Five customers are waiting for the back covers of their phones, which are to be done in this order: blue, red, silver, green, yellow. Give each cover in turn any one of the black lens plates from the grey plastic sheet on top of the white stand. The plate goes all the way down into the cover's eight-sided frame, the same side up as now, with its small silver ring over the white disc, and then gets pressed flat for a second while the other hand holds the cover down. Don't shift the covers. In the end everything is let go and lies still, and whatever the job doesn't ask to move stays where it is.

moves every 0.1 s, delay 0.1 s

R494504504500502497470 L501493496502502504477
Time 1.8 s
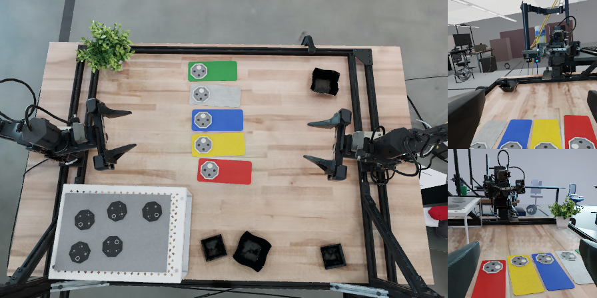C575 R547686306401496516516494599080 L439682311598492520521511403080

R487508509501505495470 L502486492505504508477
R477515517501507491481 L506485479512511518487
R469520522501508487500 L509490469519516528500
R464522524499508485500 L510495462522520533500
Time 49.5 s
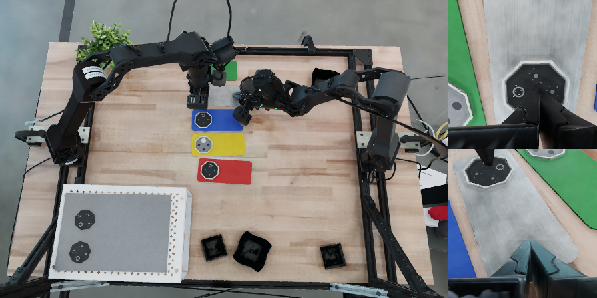C575 R503734357431563536546500589000 L474731359499600501495501400000

R497496501
R497495501
R499497501
R499498501
hold
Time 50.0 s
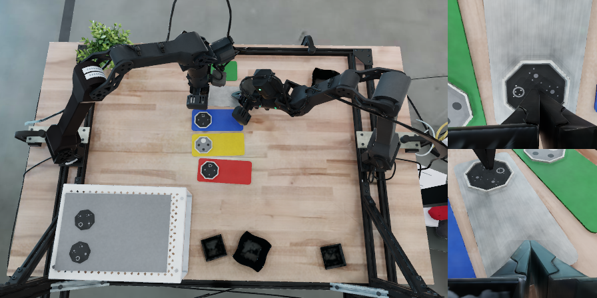C575 R503733357431562536546500589000 L474731359499600501495501400000

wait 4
R500492504 L498490497500501500540
R499484509500501500500 L494480493500502500540
R497479528500505500500 L486468477500508499540
R496481543500508500500 L477461462500513499527
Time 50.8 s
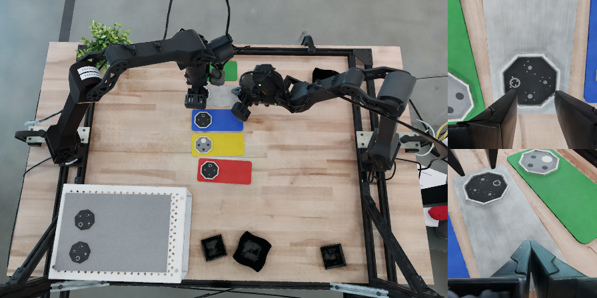C575 R502729360431562537547500588000 L472726357499600501492501400036

R496490551500510500500 L470462450500517500514
R496500549500509500500 L467465446500519500505
R497509532500506499500 L465469444500522500500
R499513518500503499500 L465471443500524499500
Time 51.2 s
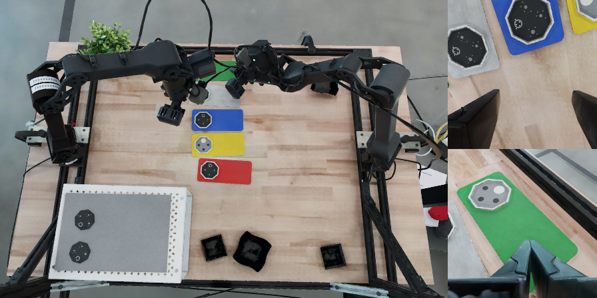C575 R500726378436562545557500582000 L460711338500600501469501405056

R499510505 L464473442500527499500
R500504502 L463475441500528500500
L463476441500531500500
L463477441500534500500
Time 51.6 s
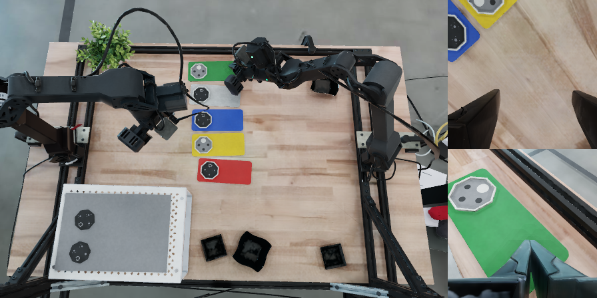C575 R500729381437563546559500581000 L446699315501600501436502424056

L463479441500537499500
L462481440500540499500
L462483440500544498500
L462484440500546497500
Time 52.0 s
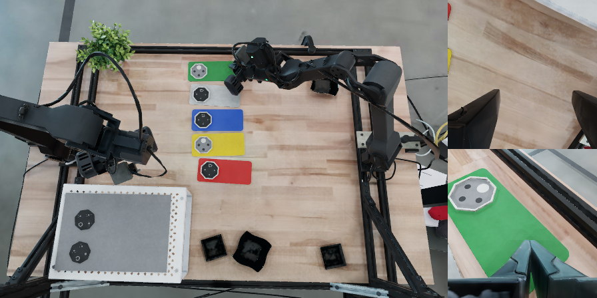C575 R500729381437563546559500581000 L431691292502600500406502467056

L462488439499547497500
L462491439499548498500
L466499446501542500500
L469505451503537501500
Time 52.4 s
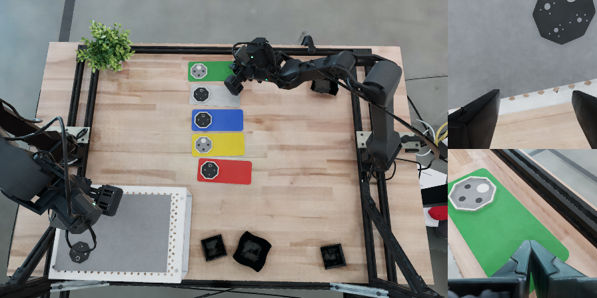C575 R500729381437563546559500581000 L416687269504600497405505532056

L481512469503522502500
L490516484502511501500
L497511495501503501500
L499504498
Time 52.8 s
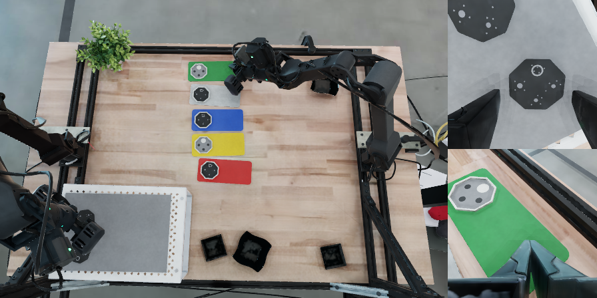C575 R500729381437563546559500581000 L409691257502600499418502557056

hold
hold
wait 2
R500504500 L499503500
R500507500 L499506500
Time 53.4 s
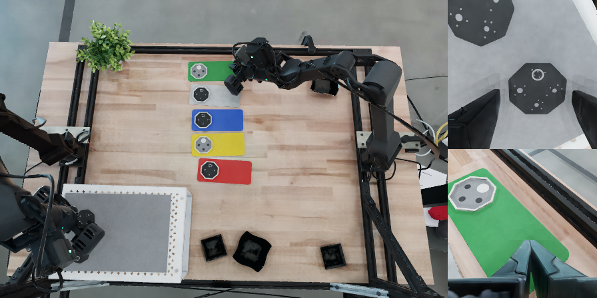C575 R500729381437563546559500581000 L409692257501600500418501558056

R501511499 L499508500
R502514499 L499509500
R503511498 L500507500
R504509497 L500504500
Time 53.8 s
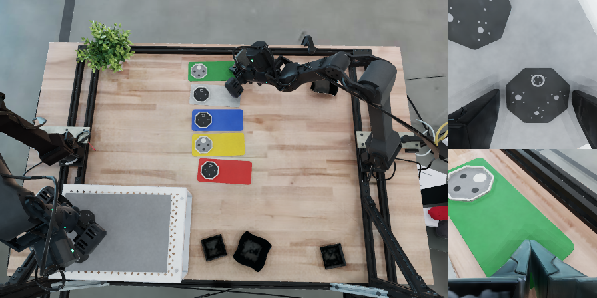C575 R500733381437563546559500581000 L409695257501600500418501558056

R502506497 L500502500
R502505499 L500502500
R502503500 L500502501
R502504499 L500502501
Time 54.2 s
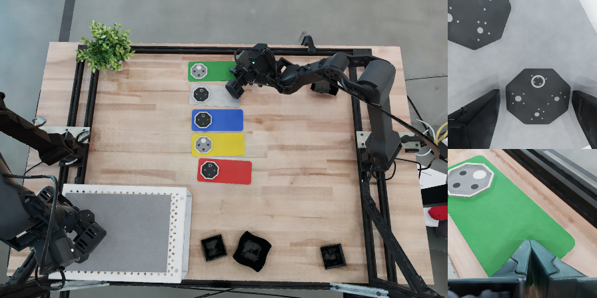C575 R501734381436561547559500581000 L409695257502600499418502558056

R501504498 L500502501
R501504498
R502504498
R501503499
R501502499 L499502501
hold
L500502501
R501502500
L500502501
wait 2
L499502500
L499502501501501501486
L500502500500501500486
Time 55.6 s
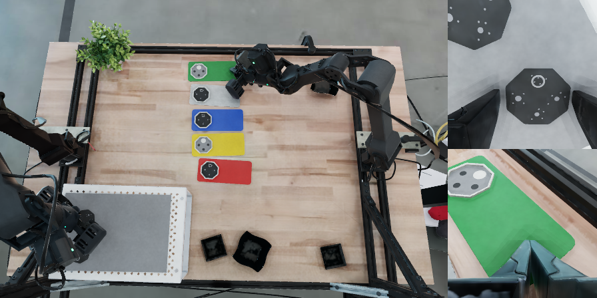C575 R501734381436561547559500581000 L408695257501600499418502558054

L500501500500500500491
hold
hold
L501502500
L501502499500500500506
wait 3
L502492503501498500500
L503482506500495500500
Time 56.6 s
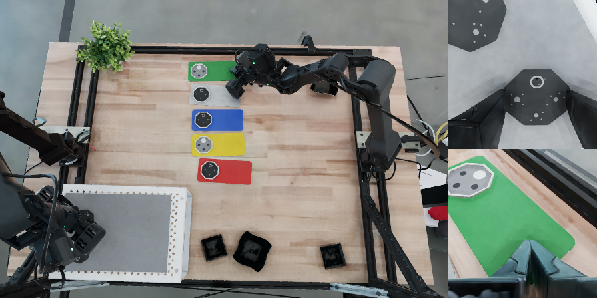C575 R501734381436561547559500581000 L408695257501600499419501558047

L510479523499478499500
L517482538498463499500
L522491545498454500500
L522498545499453500500
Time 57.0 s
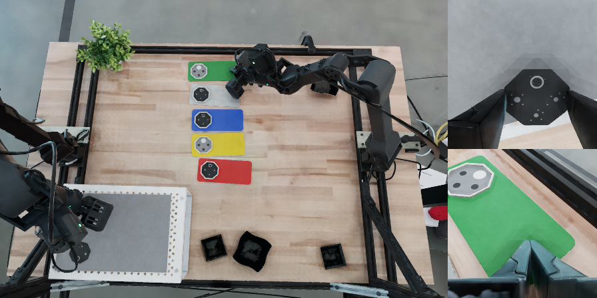C575 R501734381436561547559500581000 L413688267503600498403503526046

L522504545500452501500
L521506545500452501500
L521507545500452502500
L521508544500453502500
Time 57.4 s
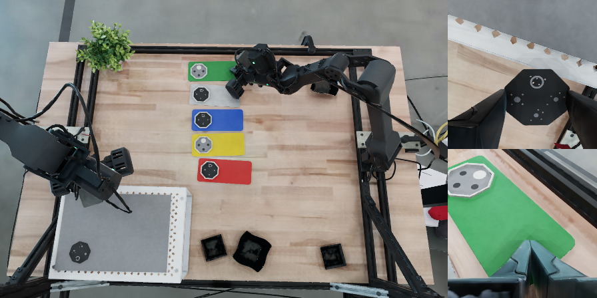C575 R501734381436561547559500581000 L422689285503600499408502460046

L522510545500452502500
L522511545499452501500
L523513547499452501500
L524514549499452501500
